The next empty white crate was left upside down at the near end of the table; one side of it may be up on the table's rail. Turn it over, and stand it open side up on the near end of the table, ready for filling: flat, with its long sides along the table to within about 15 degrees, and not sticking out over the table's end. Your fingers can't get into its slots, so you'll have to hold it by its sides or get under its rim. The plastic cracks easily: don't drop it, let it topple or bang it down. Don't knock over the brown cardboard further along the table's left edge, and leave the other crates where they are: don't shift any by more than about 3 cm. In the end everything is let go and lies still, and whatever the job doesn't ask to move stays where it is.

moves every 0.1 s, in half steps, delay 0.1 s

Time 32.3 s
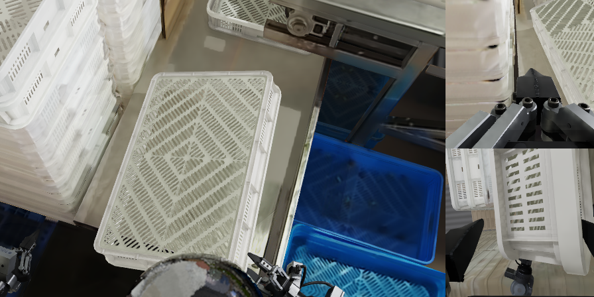C563 R527779321417491555486599494088e621720229 L409777333532530590594501466000e402714187

R443402508519478506483
R435402515514476511485
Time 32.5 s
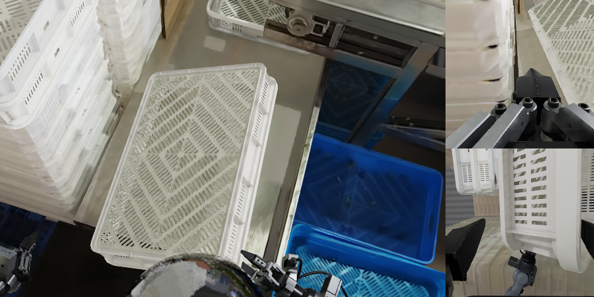C563 R522770321413487547485599500082e622719232 L409777333532530590594501466000e402714187

R426412519510478512476
R422418520510480512483
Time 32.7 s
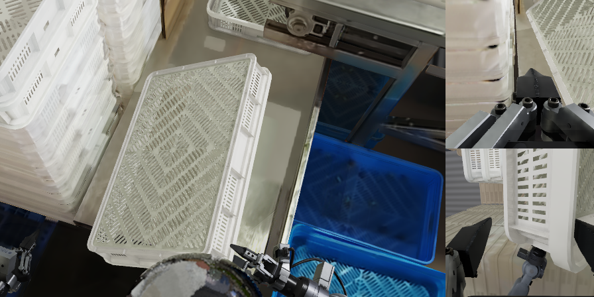C563 R515762323410482539481598501069e622721235 L409777333532530590594501466000e402714187

R416426519508486512478
R413430522506490510485
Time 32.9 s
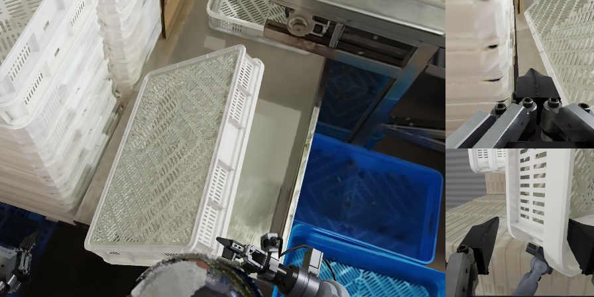C563 R507755325408478534478597502057e620724238 L409777333532530590594501466000e402714187

R422440518504494509478e477532530
R431448518505498507484e479528530
